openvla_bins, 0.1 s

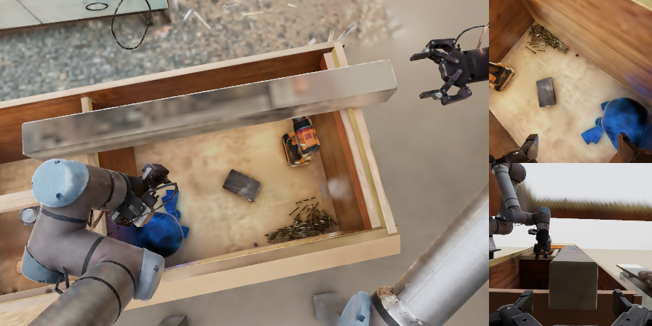R 396 -200 847, -98 17 2, -16 -97 19, 88. L -206 80 860, 28 16 95, -59 81 4, 87. Camera 1229, 0 -22 -98

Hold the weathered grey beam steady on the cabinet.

128 128 127 128 128 129 255 134 128 141 125 128 125 254
